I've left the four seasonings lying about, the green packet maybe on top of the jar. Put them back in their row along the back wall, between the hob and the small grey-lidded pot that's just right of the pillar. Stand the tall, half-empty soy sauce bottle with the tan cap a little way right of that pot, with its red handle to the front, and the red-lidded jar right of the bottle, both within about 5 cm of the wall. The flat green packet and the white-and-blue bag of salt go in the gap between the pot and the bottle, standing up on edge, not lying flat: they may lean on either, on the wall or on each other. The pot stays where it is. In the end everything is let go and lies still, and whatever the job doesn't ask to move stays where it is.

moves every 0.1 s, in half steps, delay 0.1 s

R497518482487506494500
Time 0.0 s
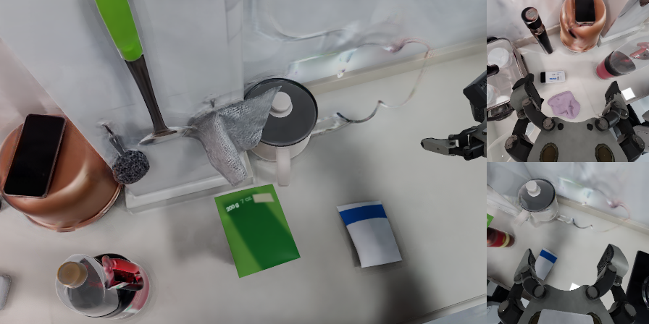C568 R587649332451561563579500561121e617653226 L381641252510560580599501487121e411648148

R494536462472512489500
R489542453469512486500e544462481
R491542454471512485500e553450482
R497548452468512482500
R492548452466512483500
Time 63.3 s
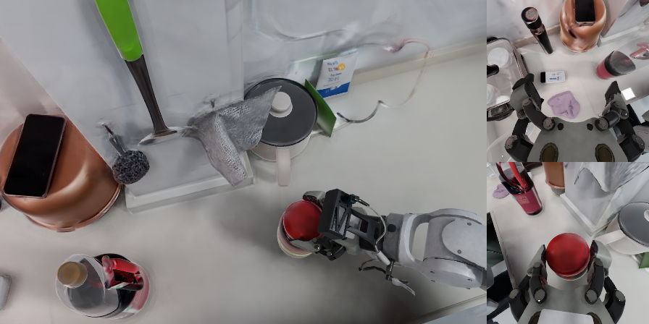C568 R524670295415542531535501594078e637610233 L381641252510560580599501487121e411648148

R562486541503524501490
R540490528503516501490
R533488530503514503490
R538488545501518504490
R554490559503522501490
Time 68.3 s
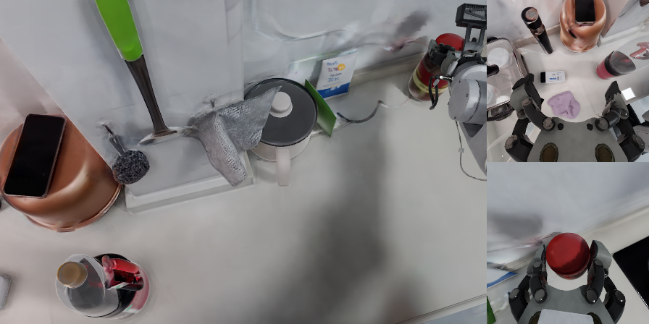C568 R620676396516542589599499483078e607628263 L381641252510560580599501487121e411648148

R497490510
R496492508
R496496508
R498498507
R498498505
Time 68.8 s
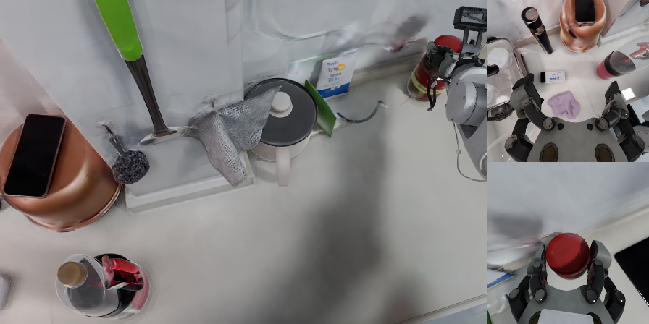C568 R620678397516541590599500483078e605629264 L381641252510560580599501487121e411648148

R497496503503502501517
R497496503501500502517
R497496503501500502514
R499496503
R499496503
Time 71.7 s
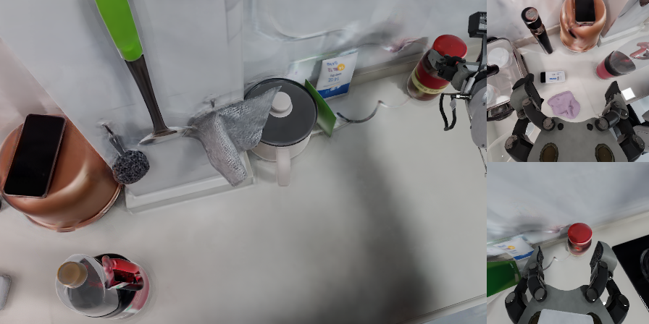C568 R610660377503541591600502496094e630619244 L381641252510560580599501487121e411648148

R463482454501478504500
R458480445503474501500
R480486465502486499500
R478488465501486502500
R463484454501480504500
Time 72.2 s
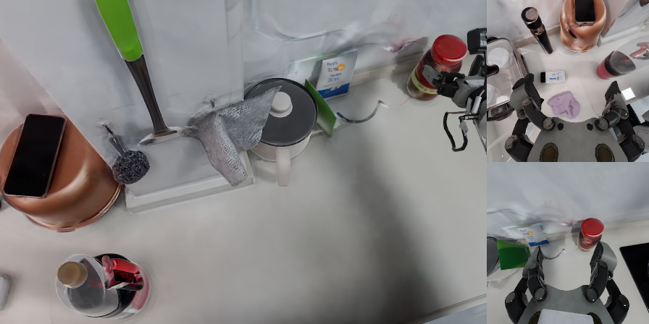C568 R601656366485540591599505514094e635612236 L381641252510560580599501487121e411648148

R458482445501476502500
R476490464500484500500
R478490465500486500495
R463486454501480504495
R456482444501476504500
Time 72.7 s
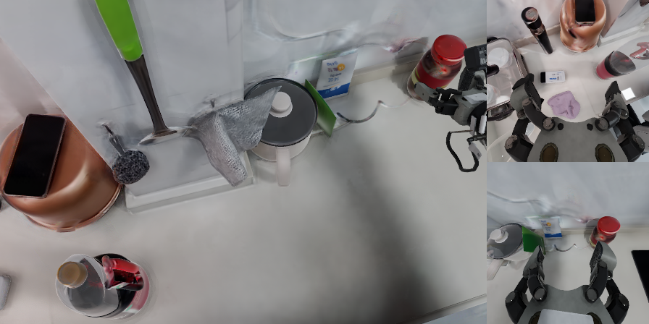C568 R591652355468538587595508531090e638605230 L381641252510560580599501487121e411648148

R478490465500486500500
R478490465500486500500
R463486452500478504500
R456482444500474504500
R479488467500486500500
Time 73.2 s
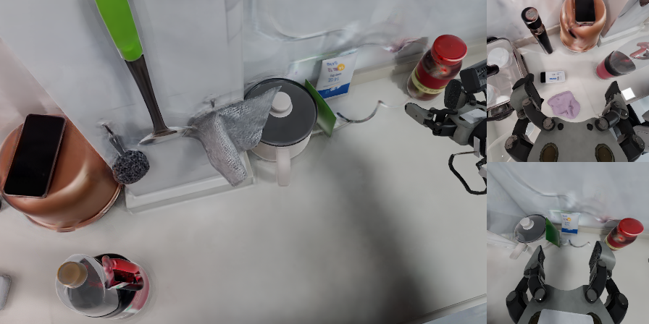C568 R582650344453538580588510547089e640598225 L381641252510560580599501487121e411648148

R477488466501486502500
R463486452501478504500
R457484443501476502500
R477490468500486500500e499474492
R475488467501486502500e498476494
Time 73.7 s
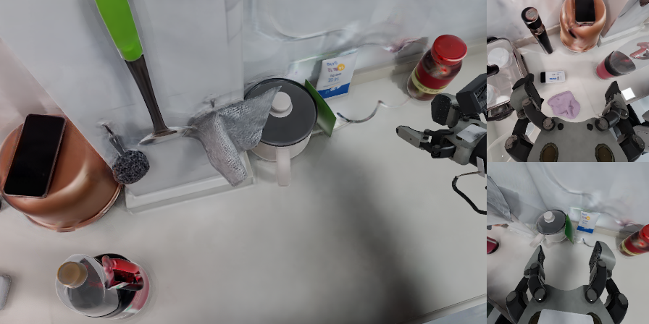C568 R573646333439536571578511562089e640593221 L381641252510560580599501487121e411648148

R463486454501480504500
R456482444501474504500
R475490467501484502500
R475488469501486502495
R463482454501480504495
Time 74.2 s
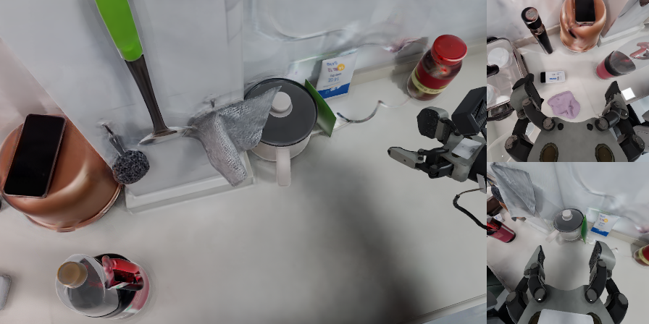C568 R565643322427534559566513574088e640589219 L381641252510560580599501487121e411648148

R456478444501476504500
R473486467501486502500
R473486467503484501500
R462480455503478503500
R454476447501476504500
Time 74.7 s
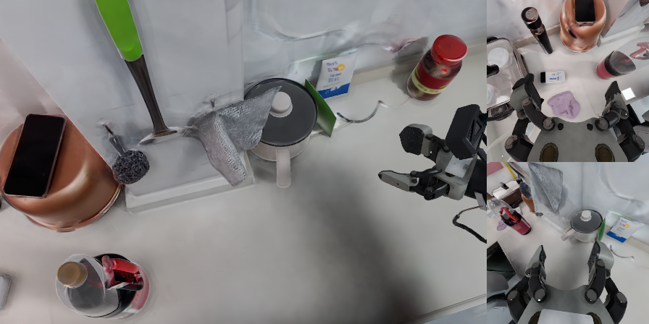C568 R555640310417532545551514585085e640587217 L381641252510560580599501487121e411648148

R473484467501486504500
R472486470503486501500
R460484457501480502500
R448478447501476504500
R443480451503478501500
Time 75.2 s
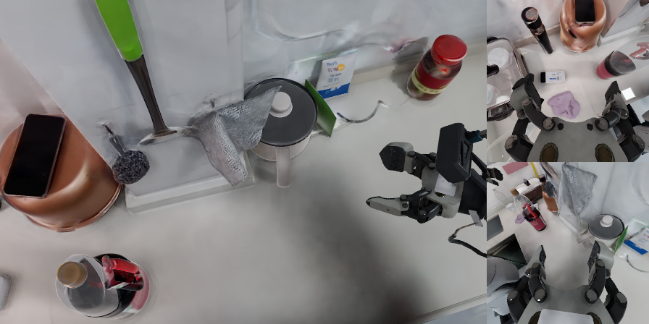C568 R546636299410530530536515592085e640587217 L381641252510560580599501487121e411648148

R440484454503480501500
R441484458503482501500
R439486463502484499495
R435486464502486499495
R434486465502486499500
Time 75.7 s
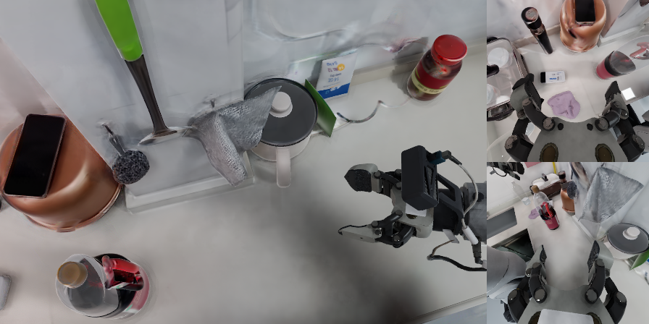C568 R531634289407532517522514597081e640592222 L381641252510560580599501487121e411648148

R430488468503488497500
R428490474503492497500
R424488473503492497500
R452488482502492499500
R451488484503494501500
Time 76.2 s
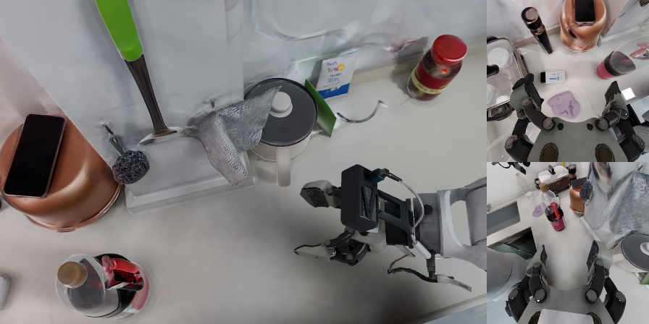C568 R515633282407536510516512598080e638605231 L381641252510560580599501487121e411648148

R438496489504498494500
R422490480505494496500
R445486484503494501500
R445488484502496499500e457566544
R435496486502498495500e440578557
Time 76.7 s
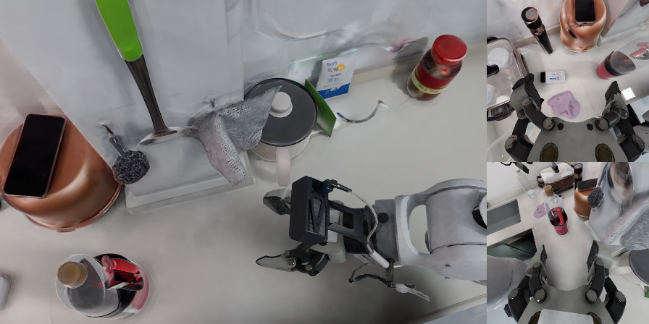C568 R502634281410542511516509598080e630619242 L381641252510560580599501487121e411648148

R421488476503494497500
R446490482502494499500
R445490484502496499500
R436498490502498493500
R422492480502494495500
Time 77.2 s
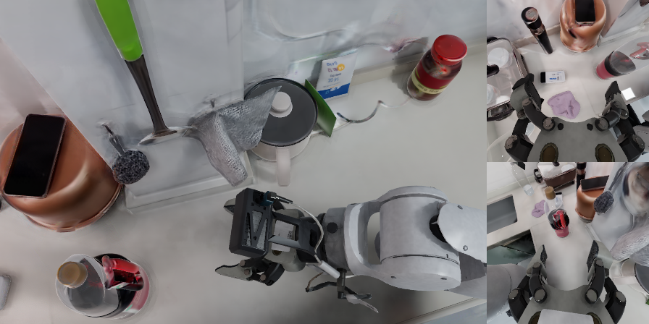C568 R489634277412546510515507599080e617631253 L381641252510560580599501487121e411648148

R446490486
R448492486503496497500
R437498487504498492500
R425494481502494495500e407514541
R448494486e436510524
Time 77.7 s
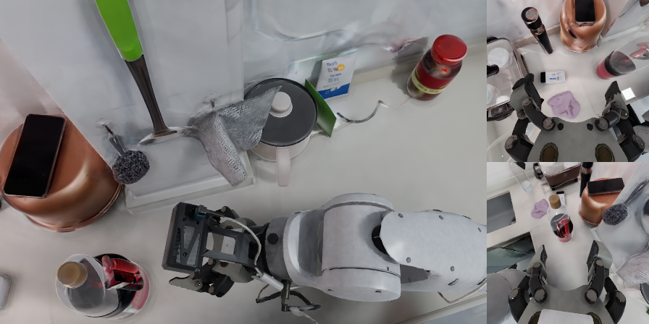C568 R474634274414551509513504599080e599635264 L381641252510560580599501487121e411648148

R448494486501498497500
R436498488504498492500
R427496482504496492500
R448494487
R457494488501496497500
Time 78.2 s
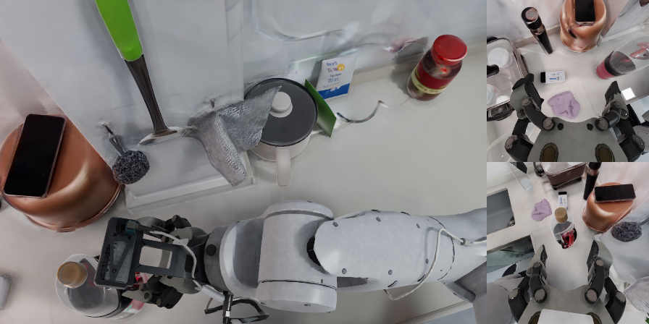C568 R459634271417555508511502599080e582634271 L381641252510560580599501487121e411648148

R460498491500498496500
R463498493
R469496492503498497500
R474498495
R480496497e472502500
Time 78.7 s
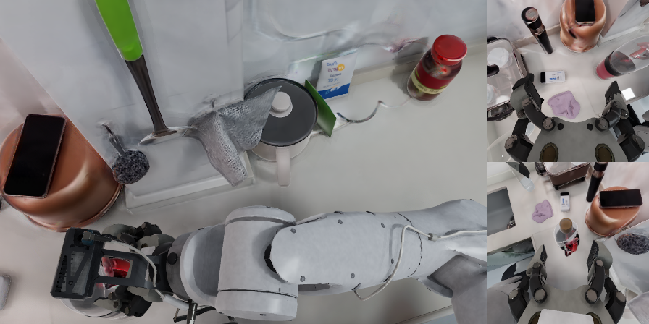C568 R451634269418557507510501600080e572632273 L381641252510560580599501487121e411648148

R484498497e478504498
R484498497499498498500
R484498497
R484498497
R489498498
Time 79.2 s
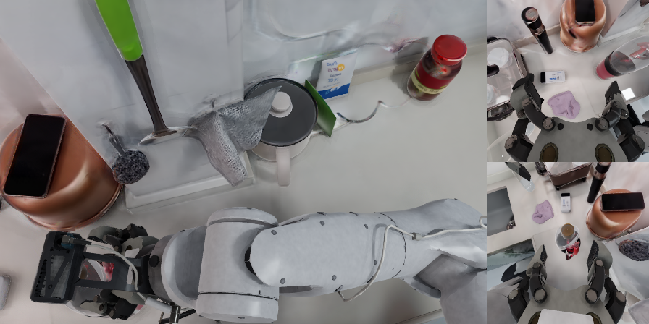C568 R447634268419559507509501600080e567632273 L381641252510560580599501487121e411648148

R494498500
R496498501
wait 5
R484514502502500499494
R465530504502500499494
R462536501499500498491
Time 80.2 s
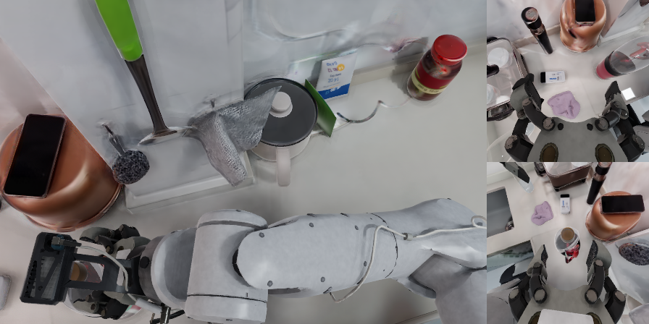C568 R442636269419558508509499600075e565632273 L381641252510560580599501487121e411648148

R468532501497500499493
R474524499
R487516499
R489512498500498500494
R487512500500498500494
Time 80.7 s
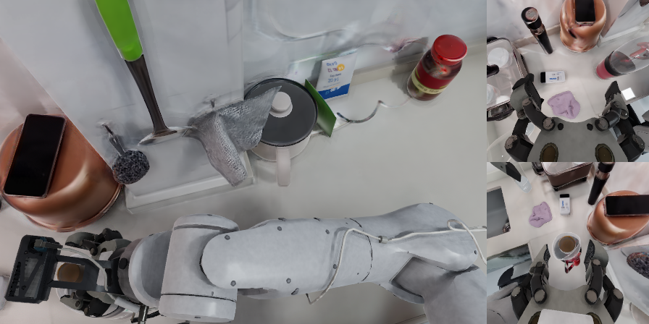C568 R437641269419558507509500600067e560633272 L381641252510560580599501487121e411648148

R487514500
R489512500
R489512500
R491512499
R491512499
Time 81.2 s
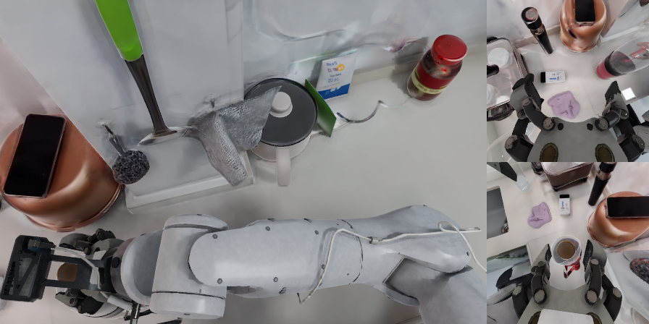C568 R434644270419559507509500600063e559634271 L381641252510560580599501487121e411648148

R493508498
R497504497500500500460
R499502498500500500460
R499502498500500500460
R500502500500500500462
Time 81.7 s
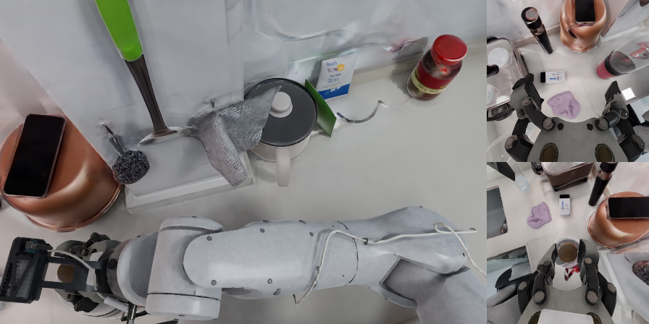C568 R433645270419558507509500600039e558634271 L381641252510560580599501487121e411648148

R500502500500500500462
R500502500500500500462
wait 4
R502486499
R502470499
R500458500
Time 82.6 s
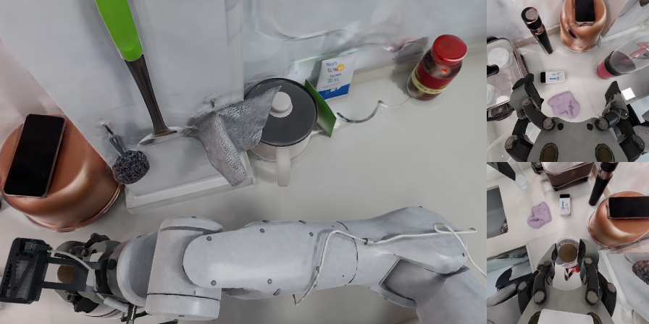C568 R433645269420559507509500600039e558634271 L381641252510560580599501487121e411648148

R496444501
R520442507501500508490
R547446512502500510490
R545460513503502507490
R548472514502502506490
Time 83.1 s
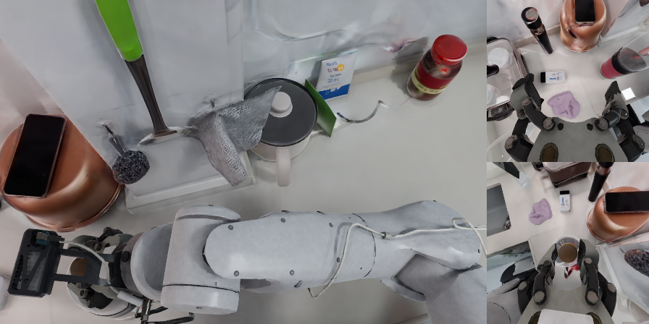C568 R442640271422562507509501600039e564633272 L381641252510560580599501487121e411648148

R558470512503500507490
R566468516504500509490
R544472514503502507490e542512493
R544474515503502507490e541512491
R555470509504500509490
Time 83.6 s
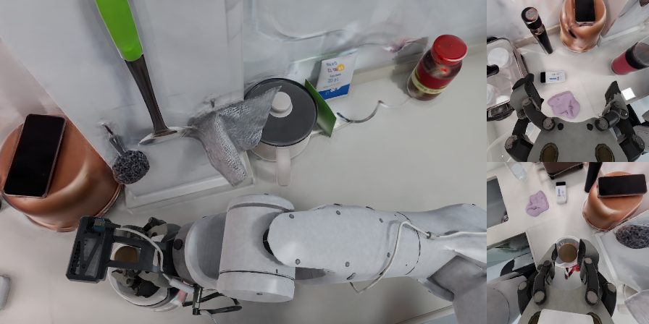C568 R455641274422562507510501599039e576635271 L381641252510560580599501487121e411648148

R565470514504500509490
R544472514505502507490
R544472515505502507490
R554470514503500507490
R566472518503502507490
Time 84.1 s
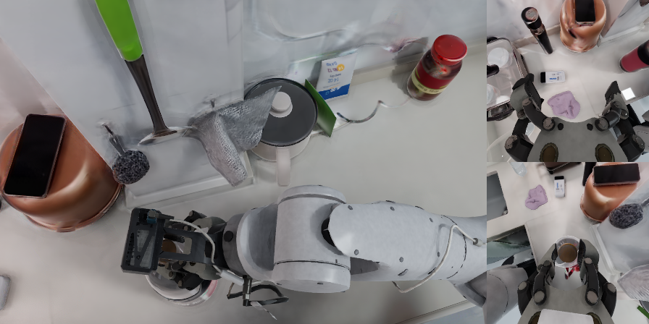C568 R471640276422562507510502599039e591636267 L381641252510560580599501487121e411648148

R544476515505502507490
R544476515505502507490
R554472514504502509490
R566474516505502509490
R544478515505502507490
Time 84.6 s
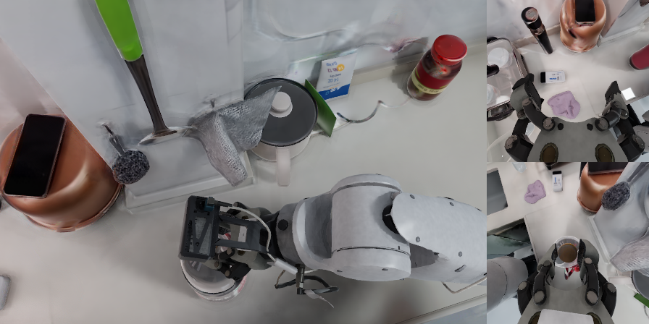C568 R485640278421561507511502599039e604634262 L381641252510560580599501487121e411648148

R545478517504502505490e541494472
R554474514505500507490
R566476516505502507490
R546480515504504505490
R546480515504504505490
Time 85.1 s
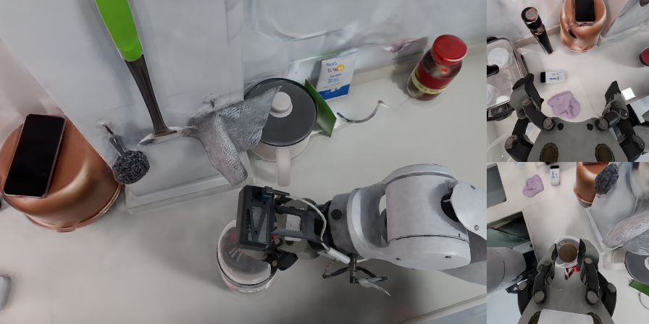C568 R501640282422561509513502599039e619630252 L381641252510560580599501487121e411648148

R554478514505500507490
R566480518504502505490
R547484517
R546482519503506503490
R553478521505504507490
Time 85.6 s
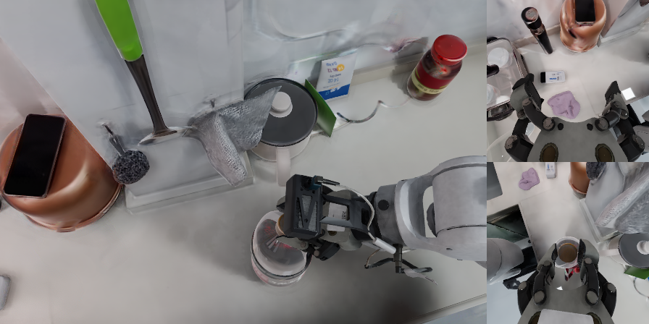C568 R514640284421561509513502599039e631619241 L381641252510560580599501487121e411648148

R564480527504506505490
R568486539504512500490
R567486541504516500490
R556482537503514503490
R552482540503516503490
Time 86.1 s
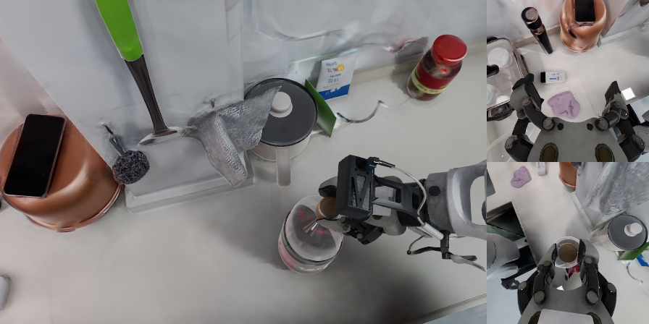C568 R529639291422560516521501598039e638602230 L381641252510560580599501487121e411648148

R552484549503520503490
R545484545503520503490e499442475
R541480551504522505490e497454482
R541480557504526505490
R534480556504524505490
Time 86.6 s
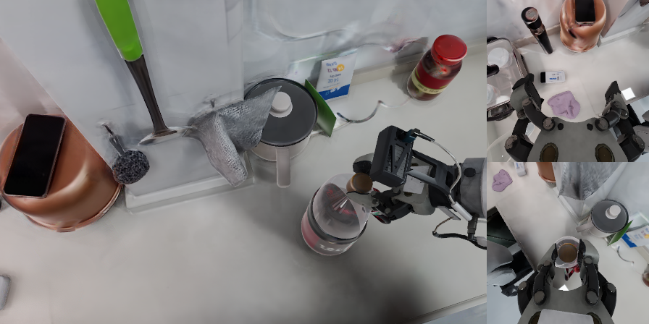C568 R543640303427561531540501592039e639589223 L381641252510560580599501487121e411648148

R534480558503526503490
R536478561504528505490
R531478555506524504490
R534478558506524504490
R537476563506528504490
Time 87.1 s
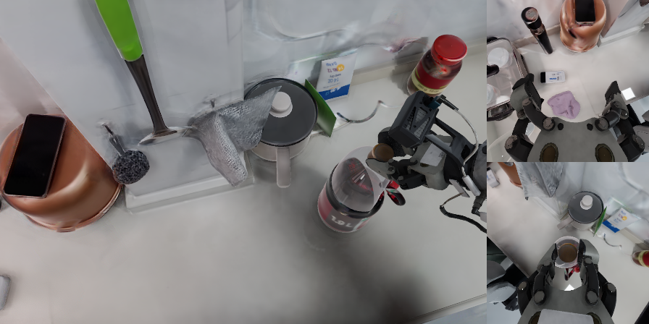C568 R554641316437561547560501580039e639588223 L381641252510560580599501487121e411648148

R531476559506526504490
R528472558506524504490
R532472563506526504490
R528470558508522505490
R531470561508524505490
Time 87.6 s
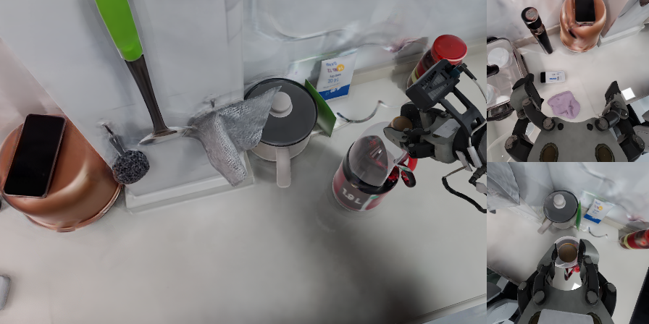C568 R564641329450562560577501563039e639593226 L381641252510560580599501487121e411648148

R537470565508528504490
R531470559508524504490
R530466562508524505490
R533466566508526505490
R527464560510522505490
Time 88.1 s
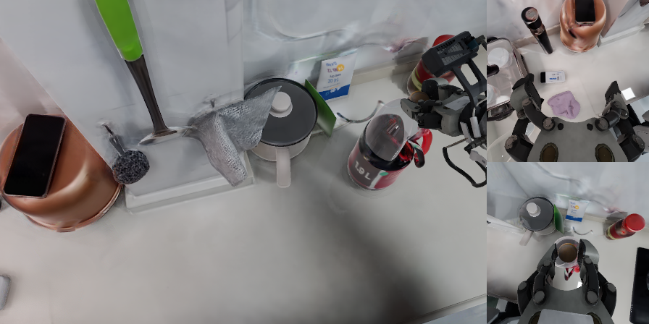C568 R574642341465563569589500545039e638603230 L381641252510560580599501487121e411648148

R528460562510524505490
R533458566510528505490
R528458562511524507490
R528460562510522505490
R533462566510526505490
